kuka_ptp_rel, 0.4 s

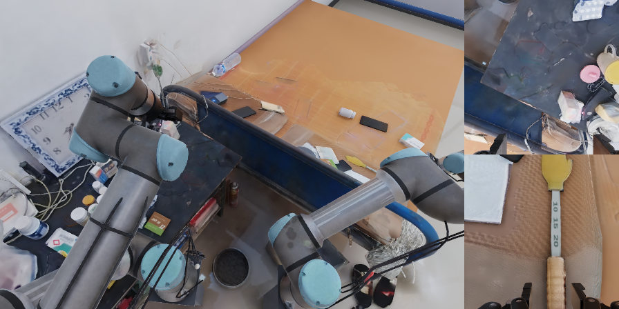R joints 29 -25 48 -94 -74 57, 555 -779 112, 10 40 -91, 87 -48 -12, 44. L joints 72 -126 112 -103 -82 -16, 373 281 606, 46 0 -89, -1 100 -1, 88. Camera -120 29 1177, 56 4 -83, 10 -99 2

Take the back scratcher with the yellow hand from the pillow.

R: PTP_REL {A1 0.39, A2 1.58, A3 0.08, A4 -1.63, A5 -0.41, A6 0.85}
R: GRIP(39.6)
